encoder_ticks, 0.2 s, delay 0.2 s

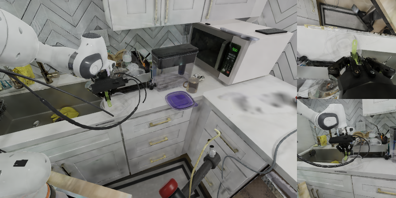R joints 21 -16 -29 -141 -3 134 -46, 474 -58 97, 12 8 -99, -63 77 -1, 18. Camera -42 -430 588, 74 20 -64, 26 -97 -1
2284,1865,1713,440,2014,3576,1523,18

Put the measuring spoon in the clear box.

2274,1942,1699,505,2060,3582,1579,0
